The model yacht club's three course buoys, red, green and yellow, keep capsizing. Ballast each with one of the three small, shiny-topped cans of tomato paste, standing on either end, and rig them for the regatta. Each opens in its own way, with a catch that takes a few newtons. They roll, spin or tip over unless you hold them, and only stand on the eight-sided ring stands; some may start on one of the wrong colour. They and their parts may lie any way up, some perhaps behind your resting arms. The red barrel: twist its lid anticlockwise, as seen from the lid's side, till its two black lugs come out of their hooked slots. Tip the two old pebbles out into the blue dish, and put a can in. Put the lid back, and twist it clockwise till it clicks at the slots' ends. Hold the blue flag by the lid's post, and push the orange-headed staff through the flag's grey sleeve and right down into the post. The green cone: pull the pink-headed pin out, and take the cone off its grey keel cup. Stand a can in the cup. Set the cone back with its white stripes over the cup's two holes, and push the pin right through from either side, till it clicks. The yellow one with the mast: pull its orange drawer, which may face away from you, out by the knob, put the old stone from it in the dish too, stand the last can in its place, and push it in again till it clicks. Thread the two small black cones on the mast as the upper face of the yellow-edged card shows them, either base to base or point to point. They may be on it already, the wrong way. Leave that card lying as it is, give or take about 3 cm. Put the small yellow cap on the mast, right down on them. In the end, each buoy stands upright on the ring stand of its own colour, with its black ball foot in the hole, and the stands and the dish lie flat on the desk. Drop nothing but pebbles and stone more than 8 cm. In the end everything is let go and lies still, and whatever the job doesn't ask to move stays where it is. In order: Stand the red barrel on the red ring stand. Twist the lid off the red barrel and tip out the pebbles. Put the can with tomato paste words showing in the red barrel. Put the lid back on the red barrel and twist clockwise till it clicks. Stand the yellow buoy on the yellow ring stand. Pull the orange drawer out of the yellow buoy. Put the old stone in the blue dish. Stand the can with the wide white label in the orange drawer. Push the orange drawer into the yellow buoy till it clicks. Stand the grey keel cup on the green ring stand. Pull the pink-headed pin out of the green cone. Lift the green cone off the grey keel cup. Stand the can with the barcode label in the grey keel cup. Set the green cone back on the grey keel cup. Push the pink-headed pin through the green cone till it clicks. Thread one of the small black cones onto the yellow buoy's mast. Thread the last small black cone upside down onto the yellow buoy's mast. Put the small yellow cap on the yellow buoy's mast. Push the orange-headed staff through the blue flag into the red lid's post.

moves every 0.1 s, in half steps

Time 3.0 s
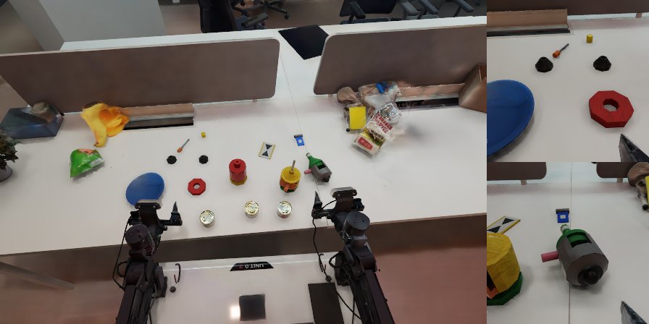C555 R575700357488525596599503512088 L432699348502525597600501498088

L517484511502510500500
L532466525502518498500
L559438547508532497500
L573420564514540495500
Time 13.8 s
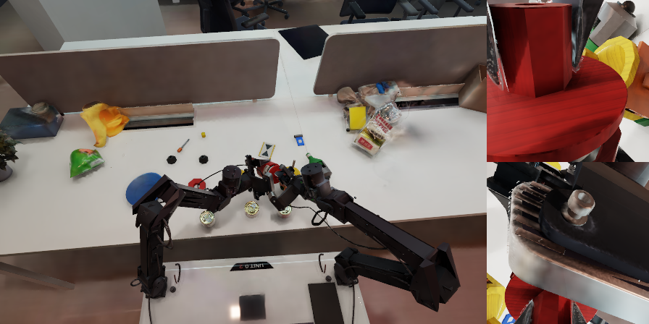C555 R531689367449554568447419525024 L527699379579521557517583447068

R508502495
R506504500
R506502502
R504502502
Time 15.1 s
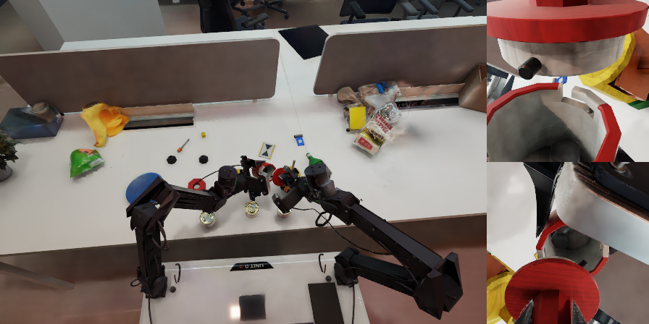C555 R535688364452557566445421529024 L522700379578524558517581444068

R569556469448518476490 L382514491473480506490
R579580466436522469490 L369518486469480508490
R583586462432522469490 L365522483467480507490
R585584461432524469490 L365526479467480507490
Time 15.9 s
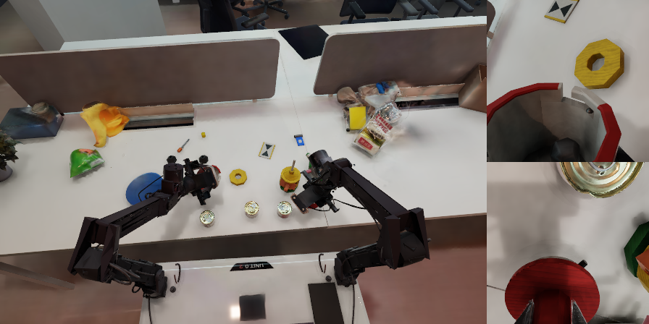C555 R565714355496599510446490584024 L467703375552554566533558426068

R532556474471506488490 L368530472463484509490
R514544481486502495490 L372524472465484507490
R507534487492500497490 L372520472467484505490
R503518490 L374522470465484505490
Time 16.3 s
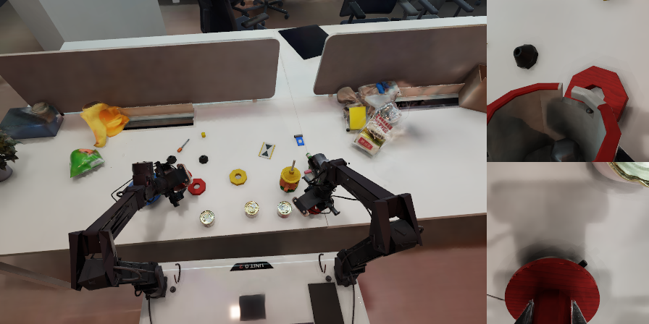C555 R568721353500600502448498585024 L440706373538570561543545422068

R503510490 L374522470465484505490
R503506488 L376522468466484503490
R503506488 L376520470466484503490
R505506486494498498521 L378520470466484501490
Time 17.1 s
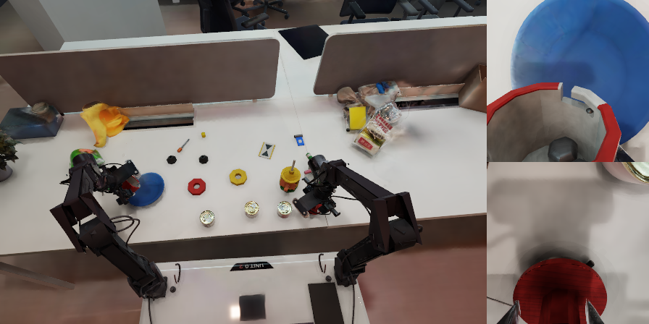C555 R568722352501600501448500585043 L393710368515591539561523424068

L481508480461494535490
L509504487459498541490
L509504487458496545490
L507506485458494547490
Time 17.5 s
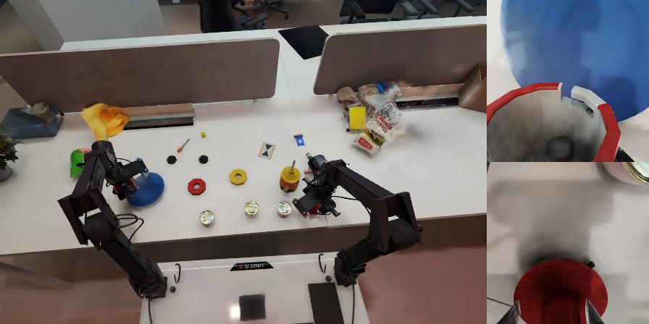C555 R568722352500600501448500585043 L391710368485598516554522419068

L507506485458494549490
L507504487458494549490
L503502484458494551490
L503504482458494553490
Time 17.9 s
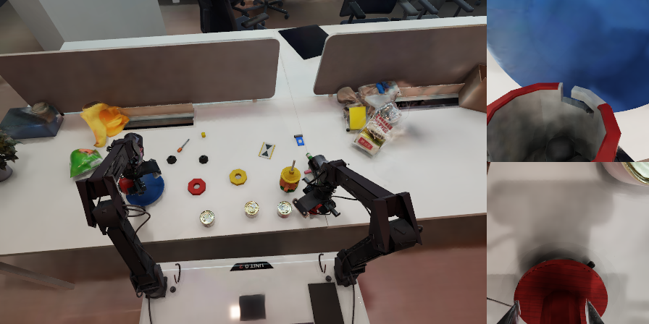C555 R568722352500600501448500585043 L393711369456590495549519415068

L505504482458494555490
L503500484462496549490
L499494484466496543490
L495490482476498528490
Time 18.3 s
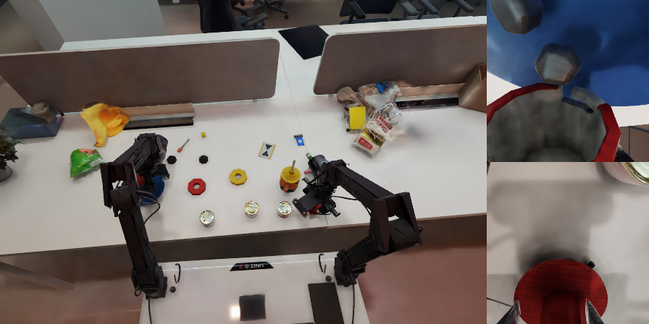C555 R568722352500600501448500585043 L395713371435574480546517413068

L492490479485498517490
L492490479489500509490
L491492483489500507490
L493492483490500505490
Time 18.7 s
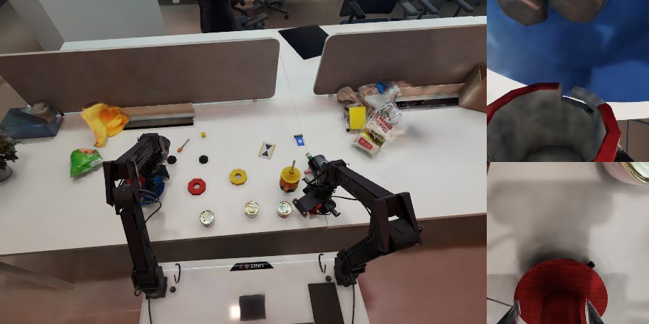C555 R568722352500600501448500585043 L395712370433571479546517413068

L493492483490502505490
L495496488492502505490
L497498492494500504490
L498498494
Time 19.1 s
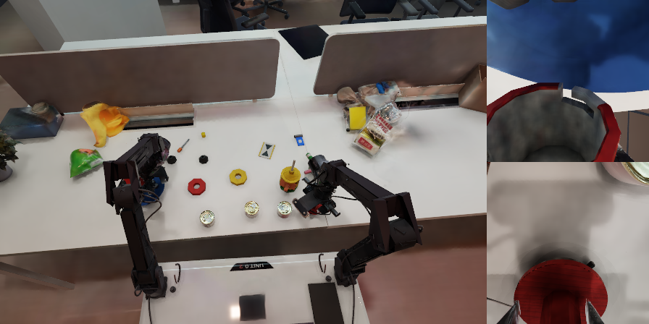C555 R568722352500600501448500585043 L394711368431569476545515412068

hold
hold
hold
R496474500500496500532 L496490498509500489490
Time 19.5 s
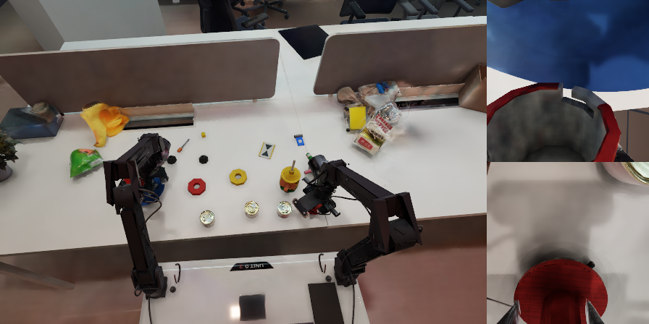C555 R568722352500600501448500585049 L394711368432569476546515412068

R490446499500494500532 L492482495516502475490
R448442494500472500519 L490474495525502462490
R411456487500454500500 L494472498530504456490
R389470483498440498500 L500480500525504460490
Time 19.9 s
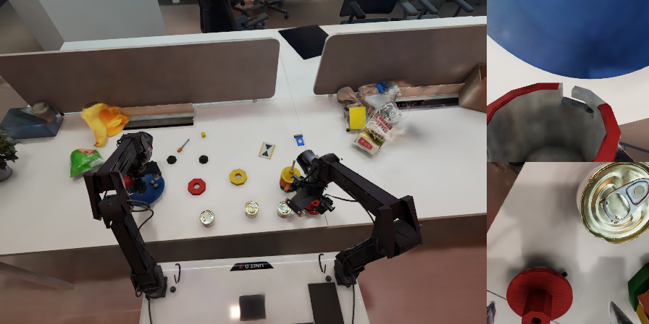C555 R556712351499600501431498573074 L391706366447584486550518415068

R385476487498438498500 L504484502521504468490
R408482491500448498500 L506496504512504479490
R434486495502462498500 L509502507507504489490
R470492498500480496500 L509504507504504494490
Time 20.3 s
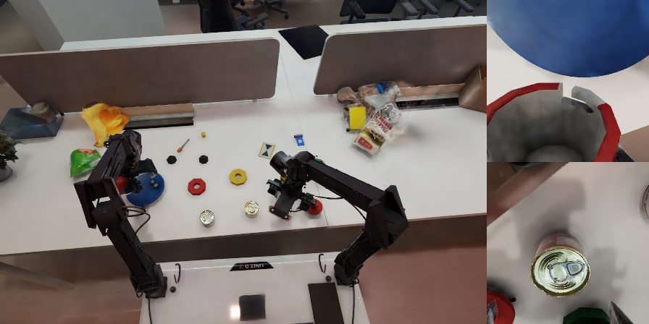C555 R540709349499600501413498549074 L391704365455589491551517416068

R490498501500492496500 L508502507504502494490
L507500509504502494490
L507500509504502494490
L506498506
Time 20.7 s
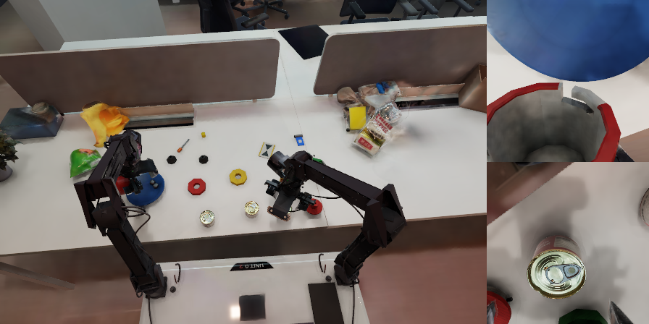C555 R539709349500600500412499548074 L392705366456590492551517416068

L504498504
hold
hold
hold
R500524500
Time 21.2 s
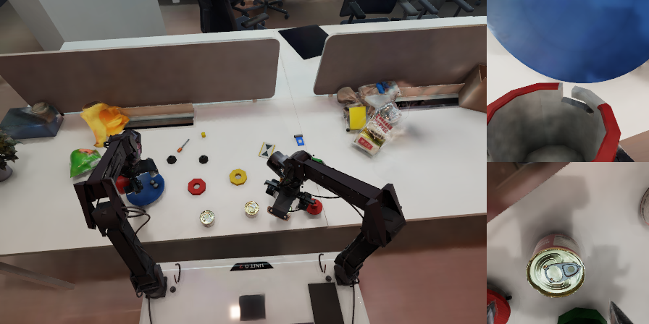C555 R539709349500600501412500547074 L392705366457590493551517416068

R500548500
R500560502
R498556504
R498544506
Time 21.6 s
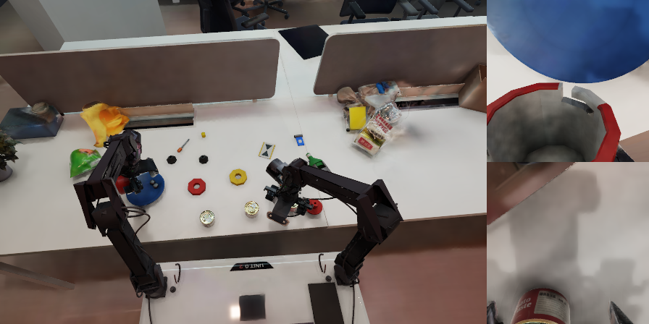C555 R540719349501600500412501547074 L392705366457590493551518416068

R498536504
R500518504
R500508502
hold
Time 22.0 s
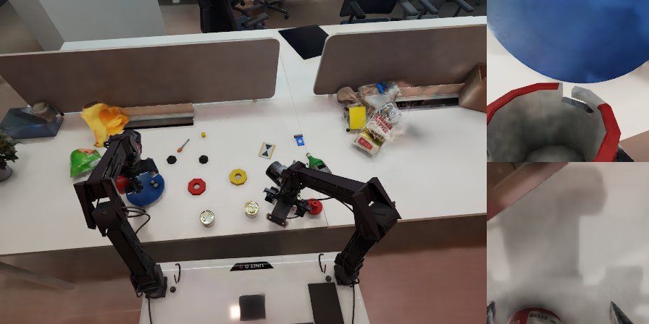C555 R539722349500600501412500547074 L392705366457590493551518416068

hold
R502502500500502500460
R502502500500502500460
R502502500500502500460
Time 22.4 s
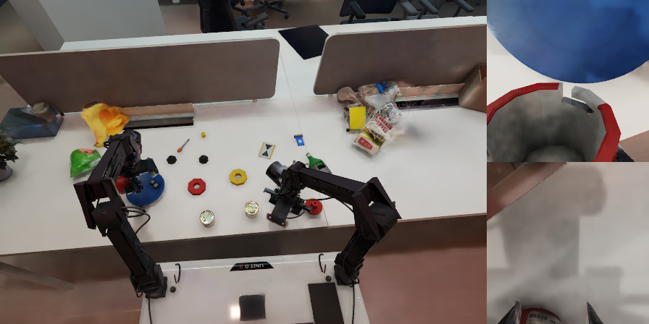C555 R539722349500600501412500547036 L392705366457590493551518416068

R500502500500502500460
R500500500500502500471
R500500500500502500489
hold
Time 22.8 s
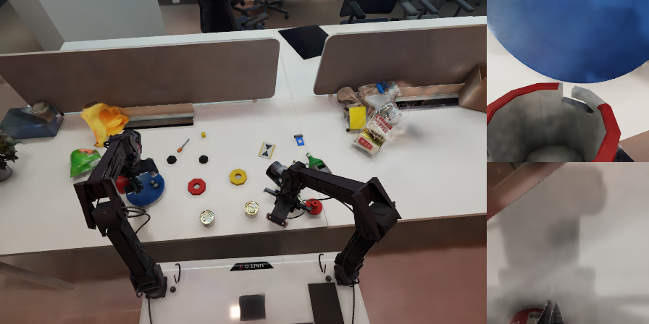C555 R539723349500600501412500548000 L392705366457590493551518416068

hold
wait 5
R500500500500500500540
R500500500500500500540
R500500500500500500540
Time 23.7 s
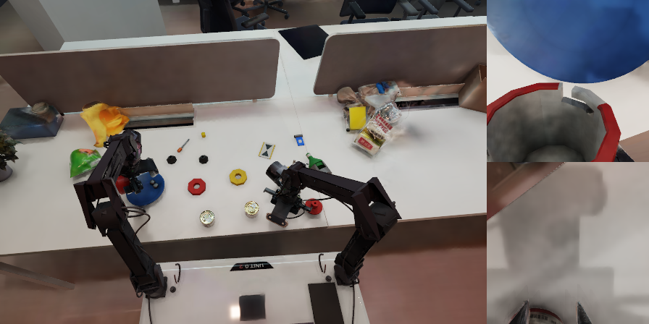C555 R539723349500600501412500548036 L392705366457590493551518416068

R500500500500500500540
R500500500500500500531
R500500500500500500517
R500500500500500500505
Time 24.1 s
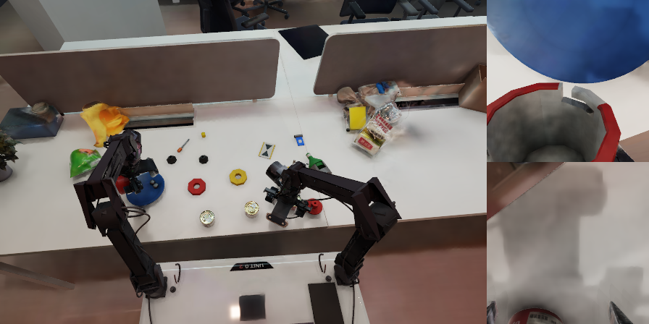C555 R539723349500600501412500548073 L392705366457590493551518416068

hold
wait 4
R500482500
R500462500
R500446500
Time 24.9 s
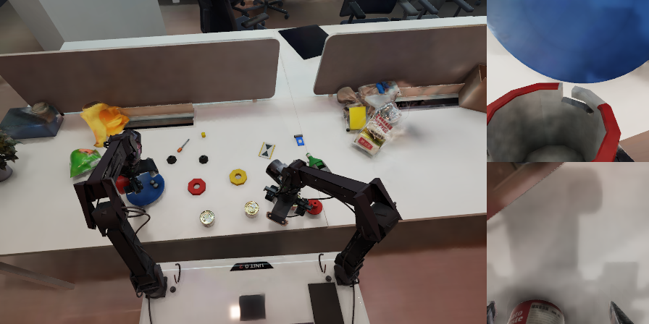C555 R539719350500600501412500548074 L392705366457590493551518416068

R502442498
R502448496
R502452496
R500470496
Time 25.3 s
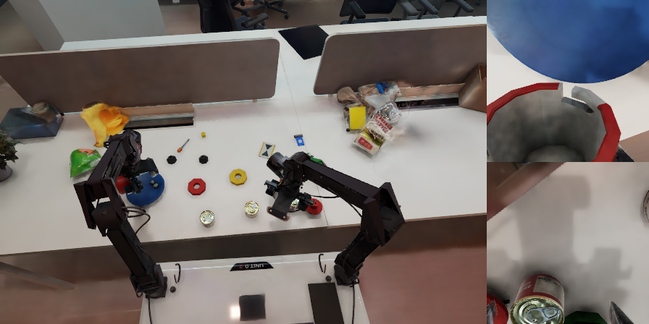C555 R539710350500600501412500548074 L392705366457590493551518416068

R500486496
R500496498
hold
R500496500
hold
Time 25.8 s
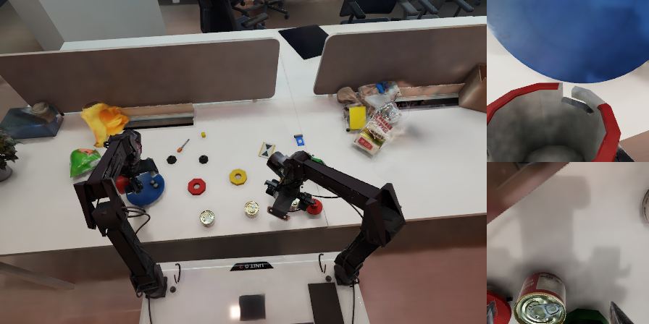C555 R540709349501600501412500548074 L392705366457590493551518416068

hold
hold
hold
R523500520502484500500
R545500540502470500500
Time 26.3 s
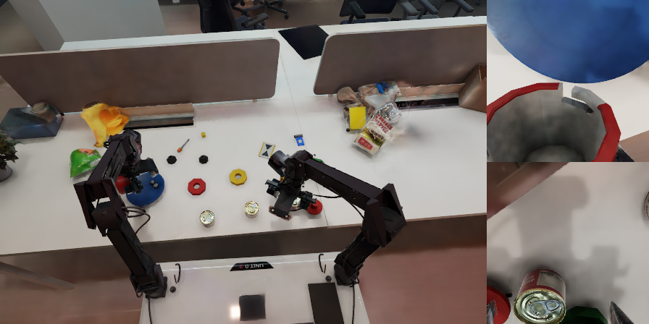C555 R542709351500600501410500544074 L392705366457590493551518416068

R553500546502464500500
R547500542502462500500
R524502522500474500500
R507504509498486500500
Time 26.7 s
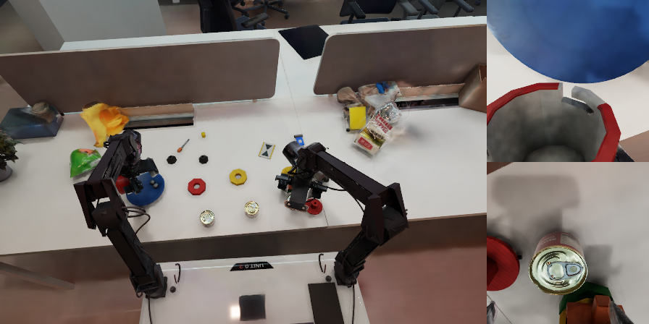C555 R550708358500600502404500529074 L392705366457590493551518416068

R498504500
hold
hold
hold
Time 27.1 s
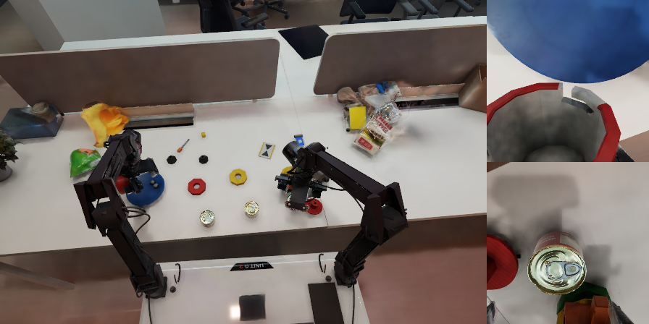C555 R550709358500600502404500527074 L392705366457590493551518416068

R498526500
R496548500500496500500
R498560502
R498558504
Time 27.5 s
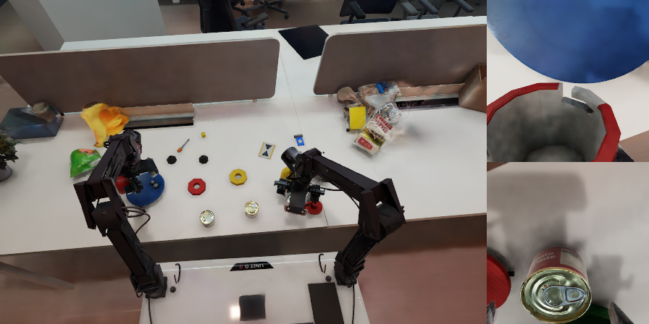C555 R550717357500600501403500526074 L392704366457590493551518416068

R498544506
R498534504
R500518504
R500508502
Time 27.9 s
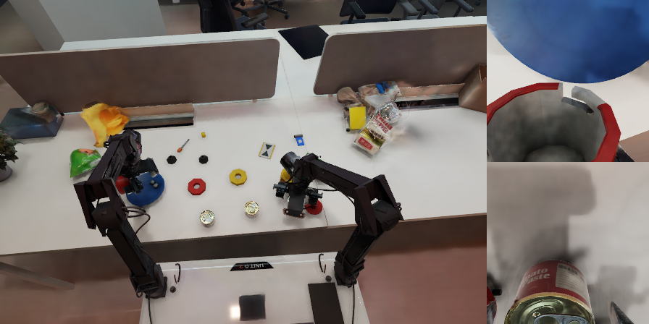C555 R549722358500600502403500525074 L392704366457590493551518416068

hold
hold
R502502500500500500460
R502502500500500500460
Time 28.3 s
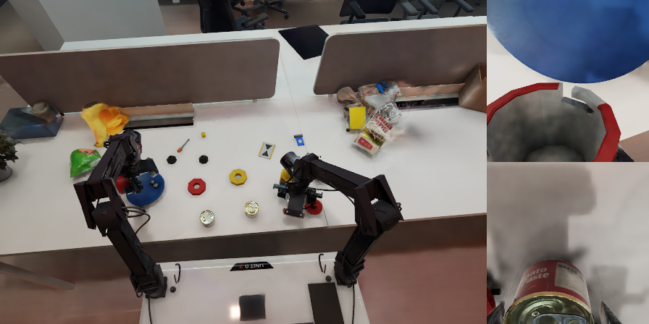C555 R549722358500600502403499525058 L392704366457590493551518416068

R500502498500500500460
R500502498500500500460
R500502500500500500460
R500502500500500500460
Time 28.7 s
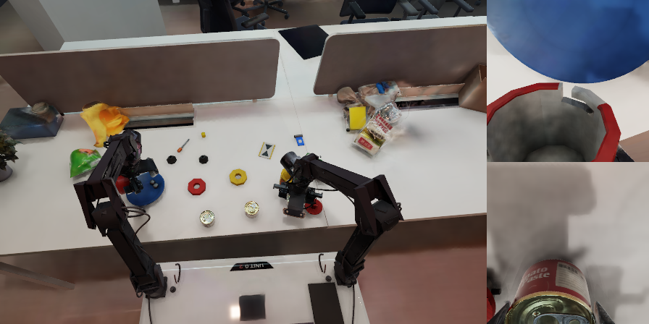C555 R549722358500600502403499525054 L392704366457590493551518416068

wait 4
R500478498 L518504524508504495490
R500454498 L538510547517506489490
R501428492504512506490 L570512580530512480490
R501416490509522515490 L589516597536514475490
